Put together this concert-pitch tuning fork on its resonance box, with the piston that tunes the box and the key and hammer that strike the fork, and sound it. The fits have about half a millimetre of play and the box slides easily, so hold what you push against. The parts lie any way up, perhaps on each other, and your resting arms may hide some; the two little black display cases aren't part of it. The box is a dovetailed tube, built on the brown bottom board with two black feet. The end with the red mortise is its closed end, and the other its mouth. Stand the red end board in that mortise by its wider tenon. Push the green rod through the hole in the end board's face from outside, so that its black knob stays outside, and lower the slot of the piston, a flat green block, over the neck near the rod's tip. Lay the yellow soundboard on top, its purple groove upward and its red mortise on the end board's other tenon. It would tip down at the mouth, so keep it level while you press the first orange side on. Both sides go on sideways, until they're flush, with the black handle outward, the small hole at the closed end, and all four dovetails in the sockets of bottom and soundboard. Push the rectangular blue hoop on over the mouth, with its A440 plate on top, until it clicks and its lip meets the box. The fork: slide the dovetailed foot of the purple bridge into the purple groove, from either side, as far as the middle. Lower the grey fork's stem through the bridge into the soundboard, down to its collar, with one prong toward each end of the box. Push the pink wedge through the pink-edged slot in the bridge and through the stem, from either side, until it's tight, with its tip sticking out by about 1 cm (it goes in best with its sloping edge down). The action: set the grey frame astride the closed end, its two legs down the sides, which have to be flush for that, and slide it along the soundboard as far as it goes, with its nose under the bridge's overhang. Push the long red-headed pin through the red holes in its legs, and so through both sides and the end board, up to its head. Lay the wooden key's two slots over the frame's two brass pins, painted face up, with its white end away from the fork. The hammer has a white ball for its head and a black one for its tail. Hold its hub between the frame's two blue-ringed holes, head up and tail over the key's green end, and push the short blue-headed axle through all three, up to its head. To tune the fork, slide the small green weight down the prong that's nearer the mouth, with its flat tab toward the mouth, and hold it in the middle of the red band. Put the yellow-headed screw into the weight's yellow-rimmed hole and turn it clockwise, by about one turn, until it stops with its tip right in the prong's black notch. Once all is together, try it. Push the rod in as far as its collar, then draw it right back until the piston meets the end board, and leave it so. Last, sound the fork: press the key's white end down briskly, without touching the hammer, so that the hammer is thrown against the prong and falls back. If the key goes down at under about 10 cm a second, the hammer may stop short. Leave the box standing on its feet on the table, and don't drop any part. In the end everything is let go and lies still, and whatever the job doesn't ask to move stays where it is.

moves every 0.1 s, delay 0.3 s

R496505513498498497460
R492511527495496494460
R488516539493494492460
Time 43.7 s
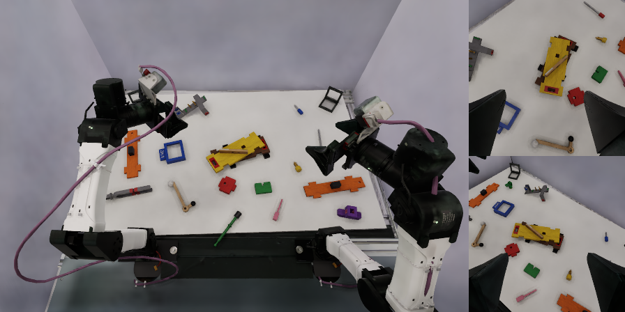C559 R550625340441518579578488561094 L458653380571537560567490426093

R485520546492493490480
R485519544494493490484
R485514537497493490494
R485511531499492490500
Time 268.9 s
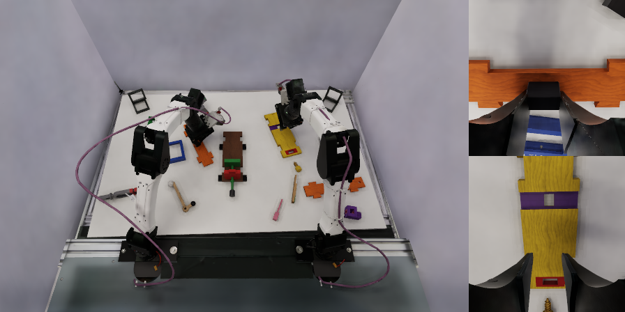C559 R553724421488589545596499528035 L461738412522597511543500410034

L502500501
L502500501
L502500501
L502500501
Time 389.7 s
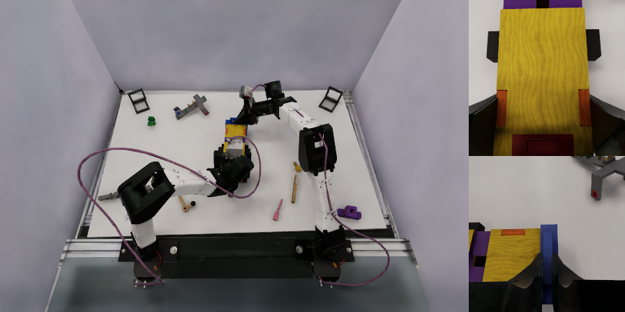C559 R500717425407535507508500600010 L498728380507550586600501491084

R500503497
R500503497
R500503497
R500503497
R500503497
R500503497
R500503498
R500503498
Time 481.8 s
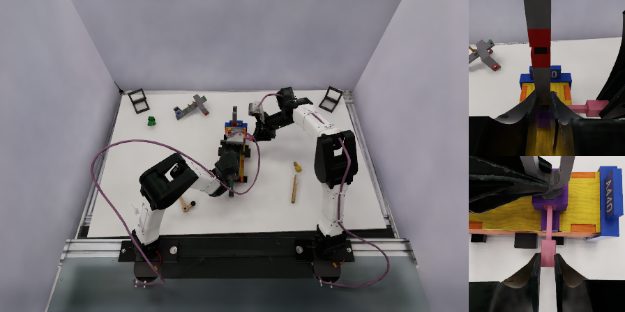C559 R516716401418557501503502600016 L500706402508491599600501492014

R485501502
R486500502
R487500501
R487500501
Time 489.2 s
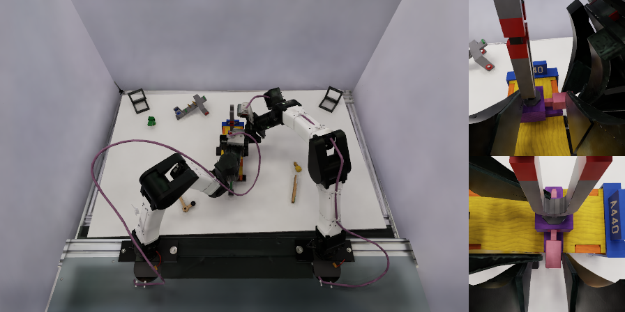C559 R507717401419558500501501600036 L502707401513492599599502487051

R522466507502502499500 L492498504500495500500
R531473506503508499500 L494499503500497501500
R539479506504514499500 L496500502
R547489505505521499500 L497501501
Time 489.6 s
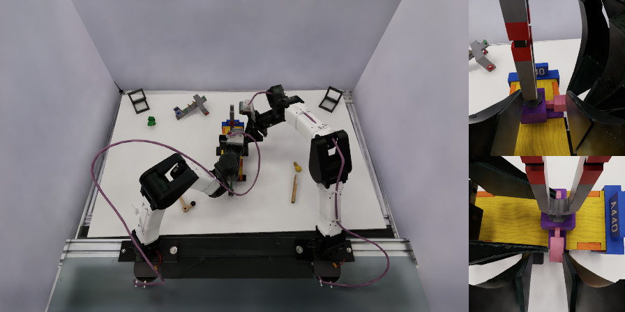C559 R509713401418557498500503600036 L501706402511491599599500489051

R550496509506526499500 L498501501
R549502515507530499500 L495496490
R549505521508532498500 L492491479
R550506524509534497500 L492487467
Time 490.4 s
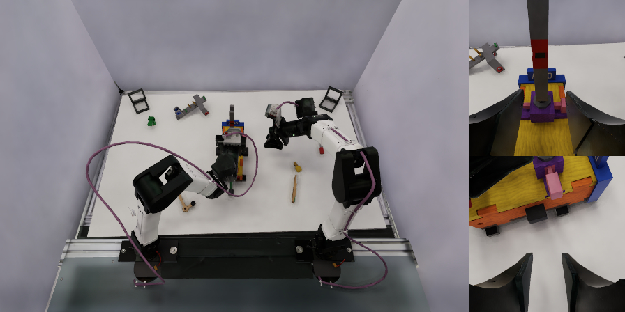C559 R531713395420554527534505594036 L498699396507489599600498492051

R557502526509537498500 L453509500493497501500
R557502525509537498500 L459516519489496498500
R556501524509536498500 L468526530485497497500
R547497523509530497500 L483531527485500498500
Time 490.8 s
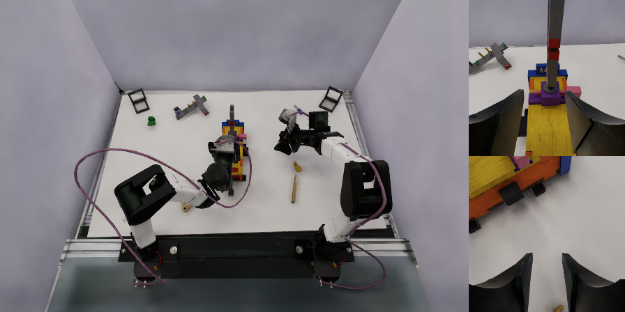C559 R542717394428553545555503584036 L491695389507489599600497492051

R545495524509529497500 L489532529484501497500
R545494523509528497500 L491528532484502494500
R547496520508529497500 L488527536483501493500
R549497518507530497500 L484530538482499492500
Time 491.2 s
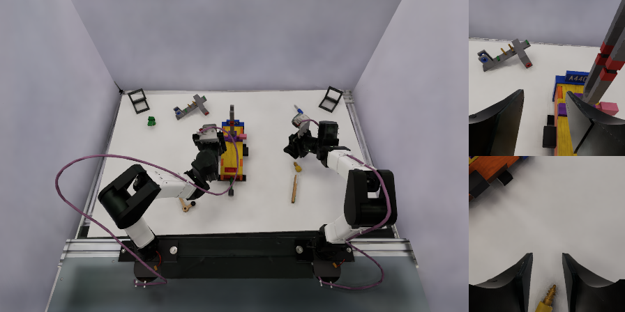C559 R552720395440551561573503569036 L479696397498496600600492501051

R550496518508530497500 L485535537480499492500
R550496517508530498500 L486540535479499492500
R551496516508530498500 L484543536478499492500
R552495515508531498500 L482542535478499491500
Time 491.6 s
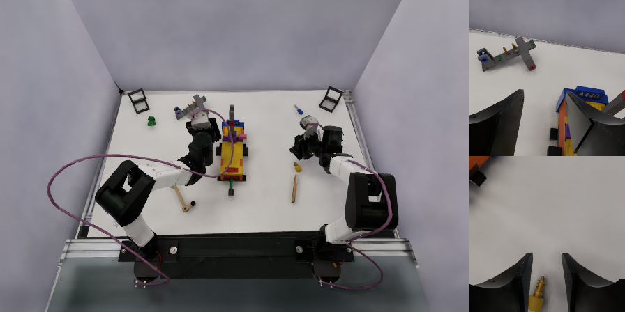C559 R561723395453550572584502554036 L473696410494506600598482507051

R551493515508530498500 L483541534478499491500
R552492515509531497500 L482540534478498491500
R553492514509531497500 L482540533478498490500
R553493513509531497500 L482540532478497490500
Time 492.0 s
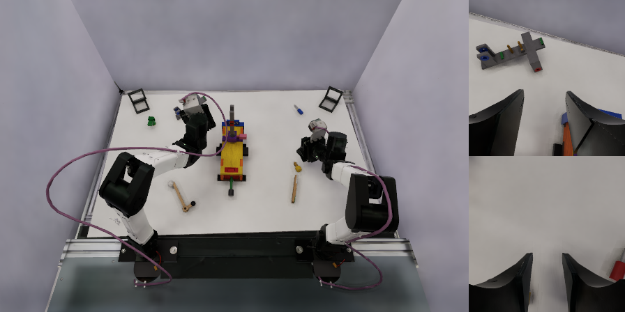C559 R568726395465550579592503540036 L467699422491519598596476513051

R554494511508531498500 L479542530478497489500
R555494511508531498500 L479542529478497489500
R553495510508530498500 L480541526479497489500
R545495509507526498500 L487539516482498492500
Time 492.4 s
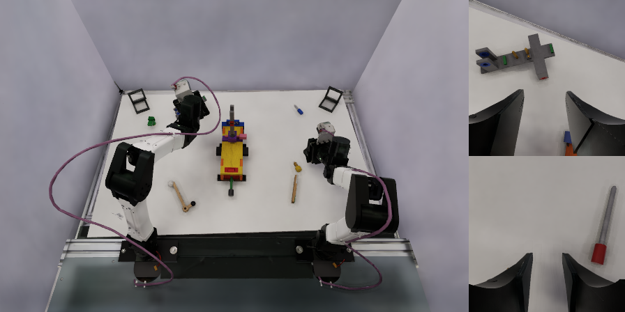C559 R578728395481548586598502521036 L460702436489534594593469522051

R536495509506521497500 L490537511483498493500
R530493508505517497500 L493535508484499494500
R527492508505515497500 L493532510486499494500
R525494507504513497500 L490531509487498494500
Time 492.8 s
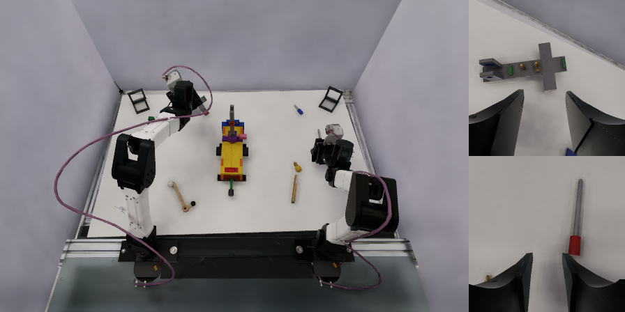C559 R584728395492546589600503507036 L454705444489544589589465529051

R525494507504513497500 L490531506488498495500
R523495506503512497500 L492530505489498495500
R518495505503510497500 L495528504490499496500
R513496503502507497500 L495527504490499496500
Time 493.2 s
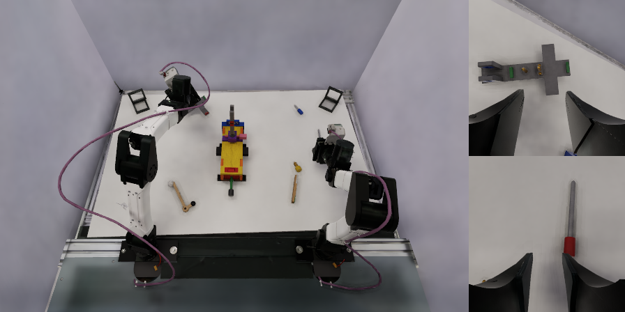C559 R587728396497544590600503502036 L451708449490552585587463533051

R509497502501505498500 L494526505490499496500
R505499501 L494526504491498496500
R502500500 L495526501492498497500
L496527498492499498500
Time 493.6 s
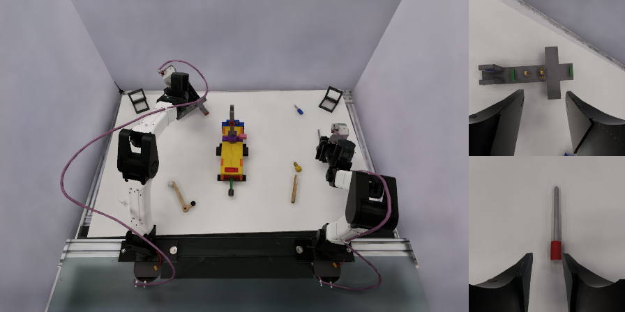C559 R590727397504542591600501495036 L451709451490555583586463535051

L498526498493500498500
L498524499494500498500
L498523499495499498500
L498522499495499498500
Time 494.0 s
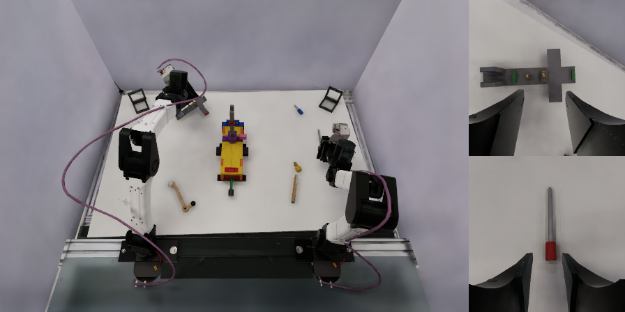C559 R592727397507542591600500493036 L450709452490557582585463536051

L497521499495499499500
L498515499496500499500
L499506499
L501497500
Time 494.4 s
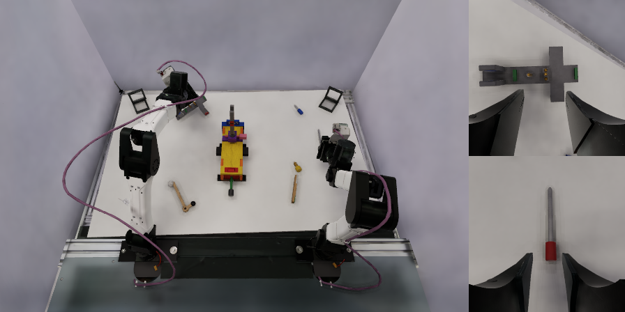C559 R592727397507542591600500493036 L450713452491559580585463537051

L501493501
L501494501
R499498501 L501495501
L501496500
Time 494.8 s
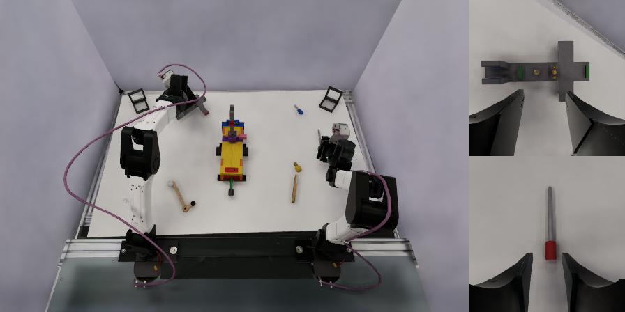C559 R592727397507542590600500493036 L449717451491562578585464539051

L501496500
L501496500
L501496500
L501496500
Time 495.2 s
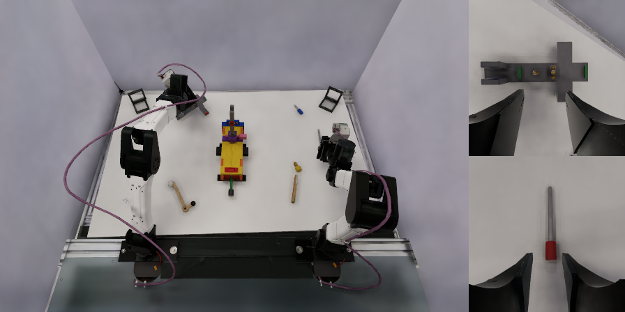C559 R592727397507542590600500493036 L449716452491562578585463539051

L501496500
R501507504 L501504506
R501514507 L501511511
R501515507 L501512512
R502515508 L501521513
R503508510504499499500 L500529512
R503506511505499499500 L500529512499499501500
R503506509504500499500 L499524512
R504503509505500499500 L499520511
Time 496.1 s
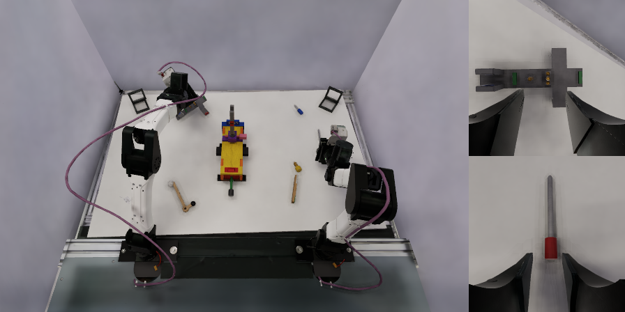C559 R592733398506545589600500493036 L449716454491560579584462538051

R504501509505500498500 L499515511
R504501508504500498500 L499514510
R503502507504500499500 L498516509
R503503507504500499500 L498518508
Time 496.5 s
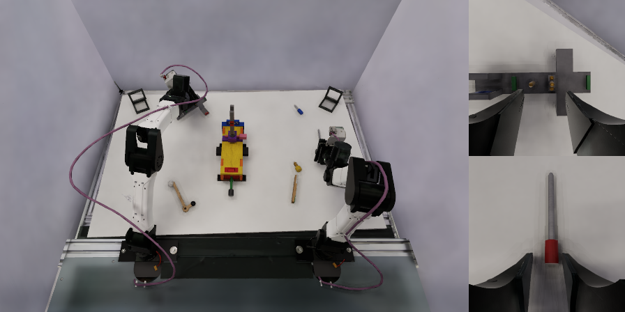C559 R592736399505545589600501493036 L450721456491561578584463539051

R503503506503500499500 L498519508
R503502505503500499500 L498516507
R503501503 L498514505
R502501502 L497512504
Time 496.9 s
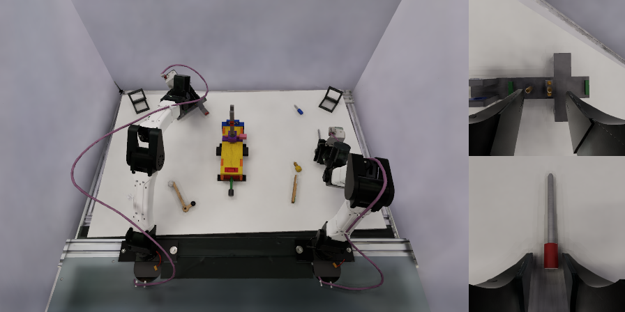C559 R592738401506543590600500494036 L450723458491561579584462538051

R502501501 L497511504
R502501501 L497511504
R502501501 L497511503
R502501500 L497511503
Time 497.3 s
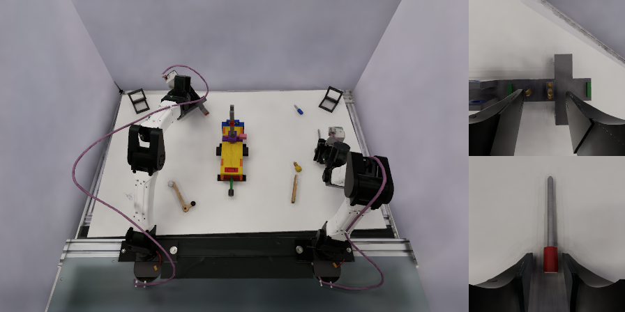C559 R592738402506543590600500494036 L450723459491561579584462538051

L497508501
L497504501
L497500500
L498499500
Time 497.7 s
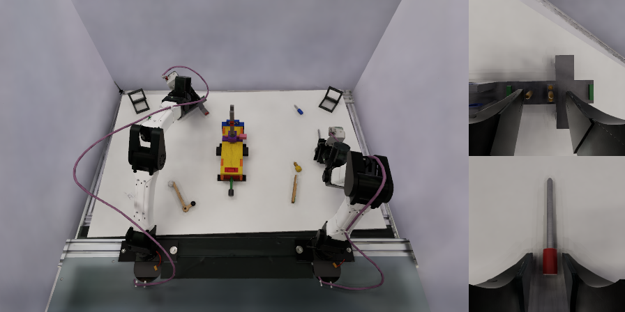C559 R592738402506542591600500493036 L451726459491561579584463538051

R500501498 L498499500
R499502498
R500502498
R500502498
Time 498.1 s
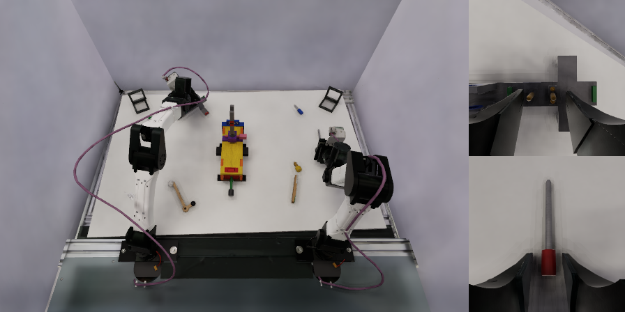C559 R593738402506541591600500493036 L450726460491561579584463539051

R500502498
R500503498499500500464 L500500499499500500460
R500504498499500500464 L500500499499500500460
R499504498499500500476 L500500499499500500460
R499504498499500500485 L500500500500500500469
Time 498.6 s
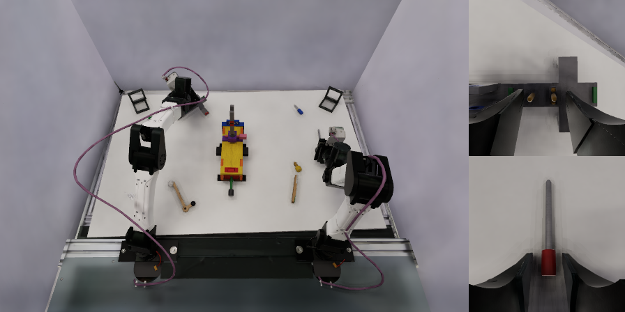C559 R593738402506541591600500494024 L450726460490561579584463539042

R499504498499500500485 L500500500500500500468
R499504498499500500485 L500499500500500500468
R500504498
R499504497
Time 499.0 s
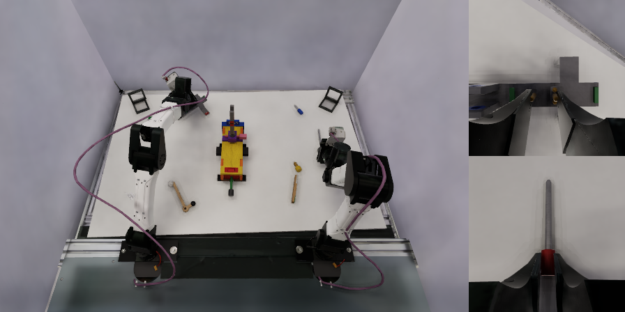C559 R593738402506541591600500494016 L450726460490561579584463539032

R499494498 L500490499
R499483498 L500480499
R500474498 L500470500
R500465499 L500462501
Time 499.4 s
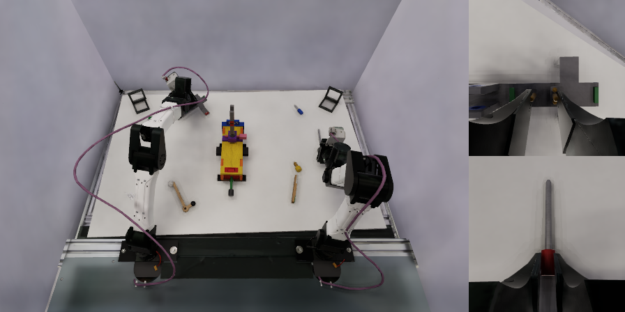C559 R593738402506540591600500494016 L450726460490561579584463539032

R500469502 L500468501
R501477505 L500479499
R501486506 L499489497
R501489506 L500491497
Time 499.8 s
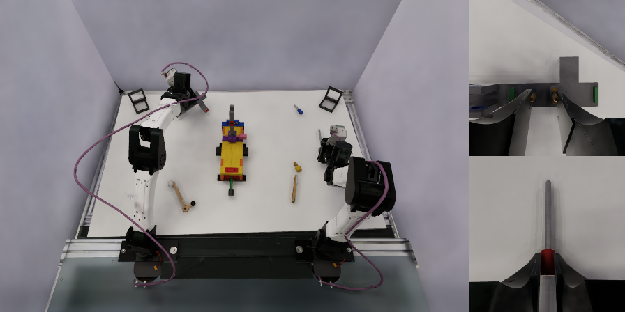C559 R592733400506542590600500494016 L450720460490561578584463539032

R501486507 L500489500
R502484509503501499490 L500488501
R502484508504501499490 L500488501
R501487506503500499490 L500488501
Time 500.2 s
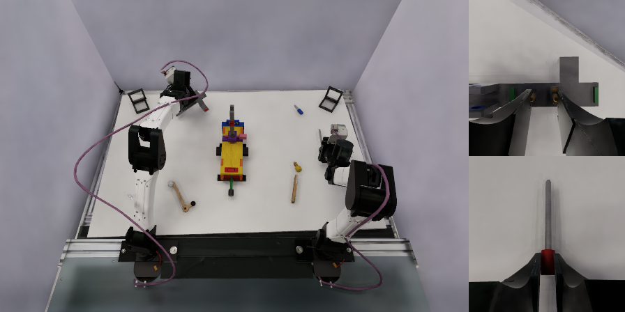C559 R592733400505545589600500494016 L450720459490563577584464540032

R500492503 L500488501
R499497501 L500488501
L500489501
L501489501
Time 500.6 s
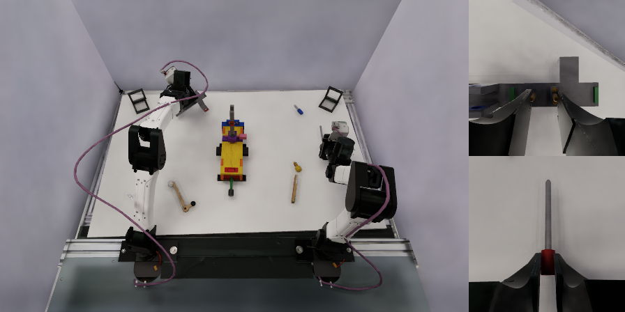C559 R593729402506542591600500494016 L450720459490563577584464540032

L501490501
L501493501
L500497501
L500501501
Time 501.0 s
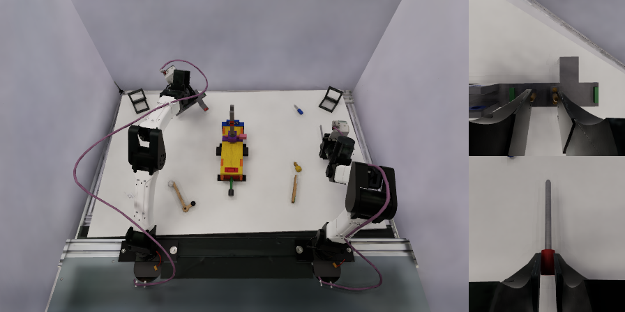C559 R593729402506542591600500494016 L450718460490562578584464540032

L500502501
L501502500
hold
L501502500
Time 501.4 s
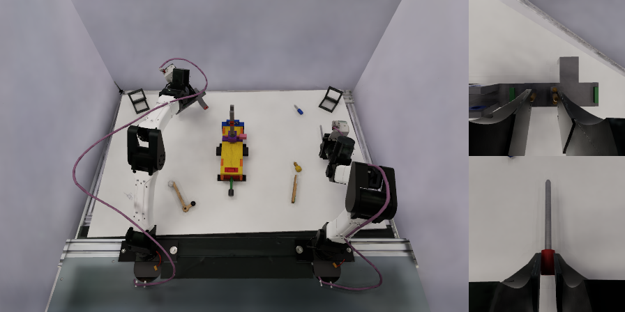C559 R593729402506542591600500494016 L450716460490561579584463539032

L500502500
L500502500
hold
L500502500
L500502500
L500503500
L500503500
R494499496501494500490 L506492490497506502490
R487498491501489500490 L512482481496511503490
R482498489500485501490 L515477476495514504490
R477501484499482501490 L520469468494517505490
R475506481497480502490 L523470463493520506490
R475511479496480502490 L525480462491520506490
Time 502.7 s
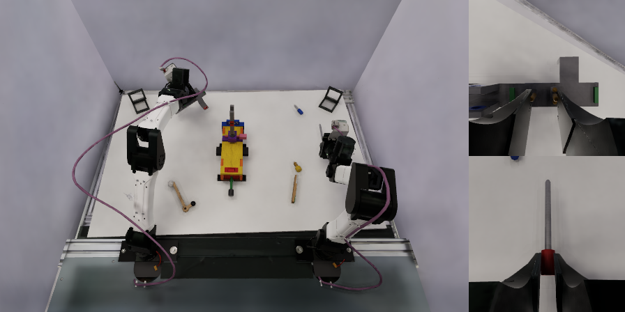C559 R591727402503540592600499497016 L450714459491561579586465537032

R474512478495479502490 L526487458489521507490
R473511477496478502490 L528492454488522507490
R473511477496479502490 L527495454488522507490
R472511476496478502490 L525491452489522507490
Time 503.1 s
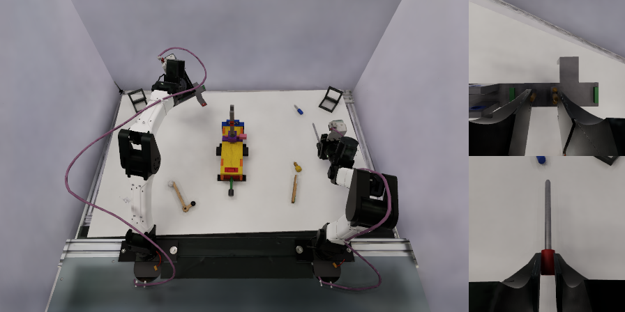C559 R586724400489538592599498513016 L452700453499560580591468525032

R472511476495478502490 L523488452490523506490
R473511476495478502490 L522489453490522506490
R473510475495478502490 L522490450490522506490
R473509475496478503490 L522492448490523506490
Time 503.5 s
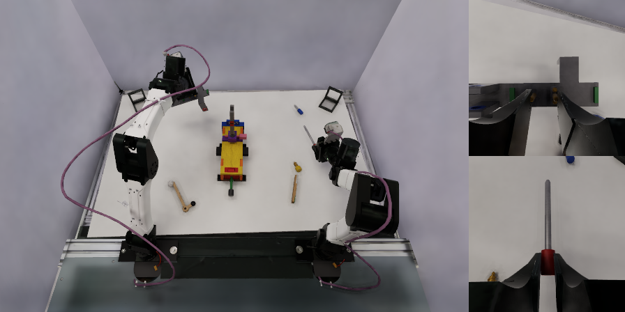C559 R579723396471538588595497532016 L457691442509564577597476509032

R473507476496479503490 L522494448490523506490
R473506477496478503490 L521494447490523505490
R473505477496477503490 L520494446491523505490
R473503478497478503490 L519497447491523505490
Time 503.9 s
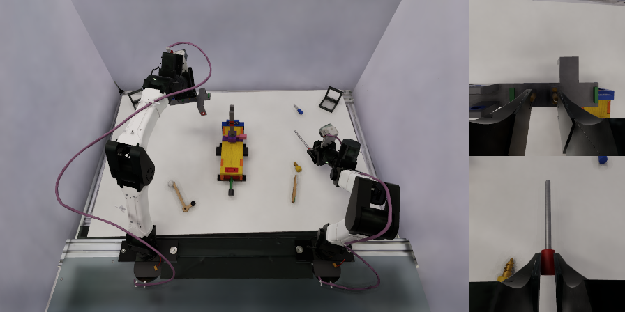C559 R574723392458539582589497546016 L460684432517566573598480496032

R473499479498477503490 L519499445491524505490
R471498478498476503490 L519499444491525505490
R472498479498477504490 L518502448491523505490
R470498477497476504490 L518503447491525505490
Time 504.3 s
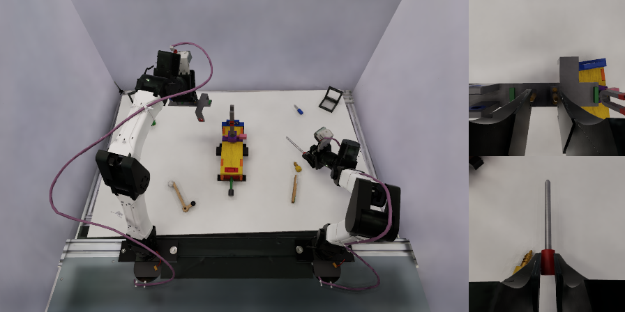C559 R569724387445541573579497561016 L462676420525567569597485479032

R467499474496474505490 L518505445491526505490
R469500476496477505490 L517510452491523504490
R466500473496475505490 L518511451491525504490
R465503470494473506490 L520511450492527504490
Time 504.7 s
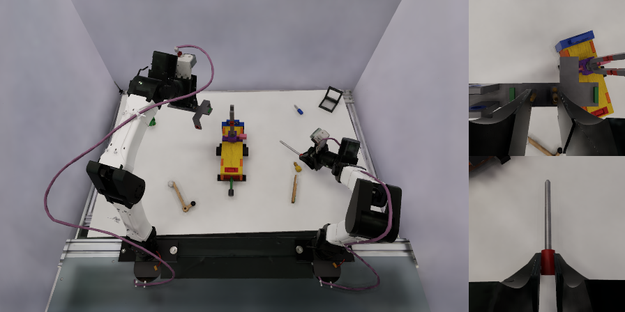C559 R564722384434541563568496573016 L464670408534569564592489462032

R461502467494470506490 L522515449492530504490
R460501465493469507490 L523517448492532503490
R460500461493469507490 L524519450493533503490
R460499459492469508490 L524521454494533502490
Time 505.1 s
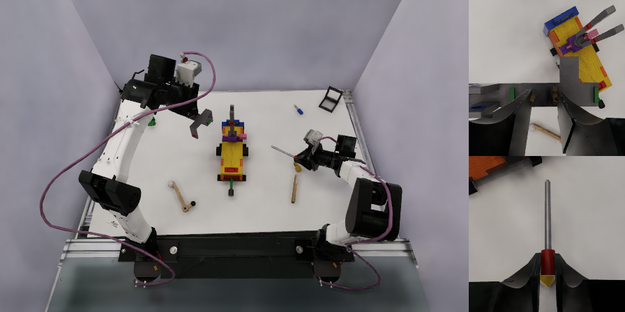C559 R557720381423541549551493585016 L467668397543571557584493446032

R461497459492469508490 L525524456494534501490
R461496459491469508490 L526524457495534500490
R471497465491478508490 L526523458495534499490
R480497470490486508490 L526522458496534499490
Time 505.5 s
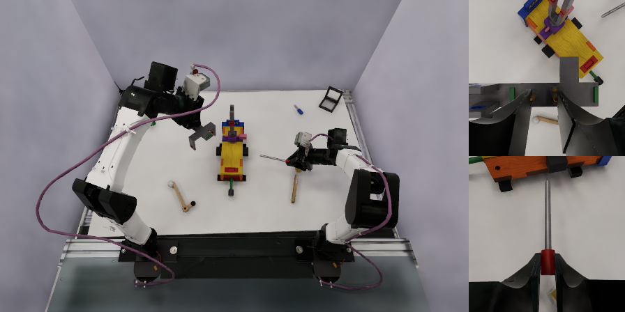C559 R548719376414543527526492596016 L471669386553572545567497426032

R489497475490494508490 L526521458496534497490
R491497481490497508490 L526522458497534497490
R491496485491498509490 L527524459497533495490
R491496487491499509490 L529526461497533495490
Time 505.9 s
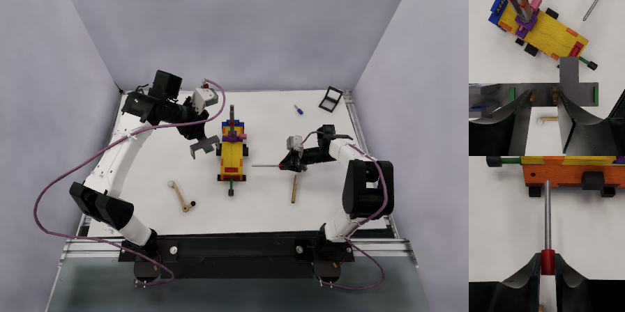C559 R542719370410544508505492600016 L476672377563572530543501410032

R492497488491499508490 L535531468497532493490
R494498491493499506490 L539535476498531492490
R496498494495500504490 L541540489497524493490
R497498497498500502490 L538541499496518494490
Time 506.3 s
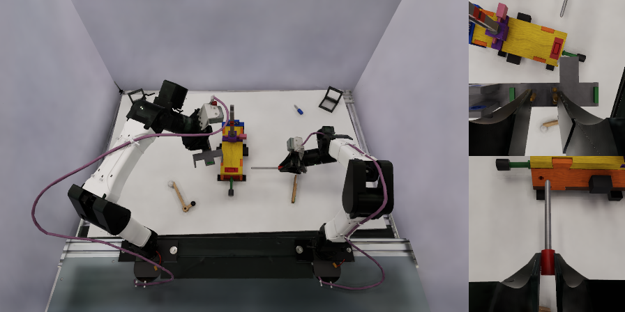C559 R541719369409541505504495600016 L480677369569571517521503402032

R499498499 L535540507495512495490
R500500500 L530539507493509496490
L523531500492507497490
L521527497492506498490
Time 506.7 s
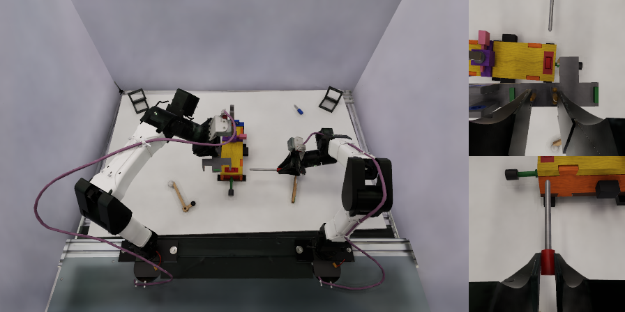C559 R539718367407537503503500600016 L488684368574567507503507400032

L520526494491506498490
L519528494490506499490
L517531493489506500490
L515531492488505500490
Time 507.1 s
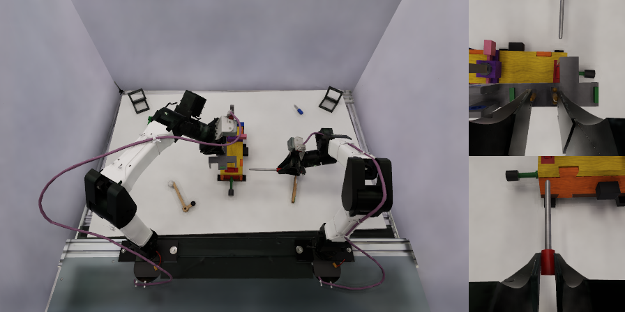C559 R539718367407536503503500600016 L492689373575566507501510400032

L515529490488505500490
L515528490488505500490
L515529489488505500490
L514528489488505500490
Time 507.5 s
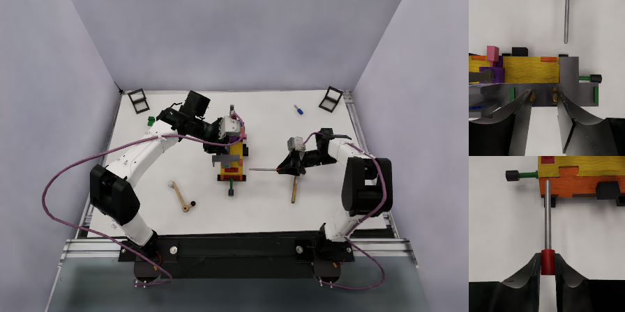C559 R539718367407536503503500600016 L495691375575565507500511401032

L513525487489505499490
L513523486489505499490
L512522485489505499490
L512521485489505499490
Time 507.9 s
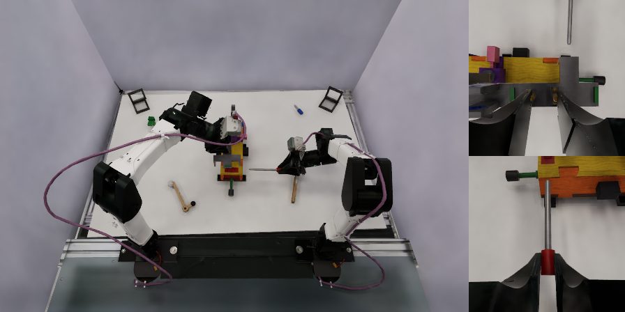C559 R539718367407536503503500600016 L496693376575566507501510400032

L512520485489505499490
L512519485490505499490
L511513486491505499490
L509504487494505498490
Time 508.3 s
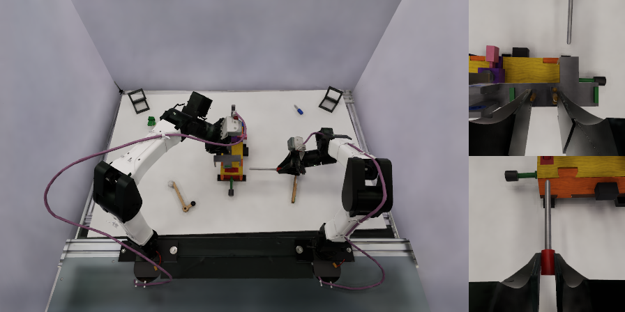C559 R539718367407536503503499600016 L496696376575566506501508400032

L506497490497504497490
L502494495499502498490
L494496503
L491497507502497502490
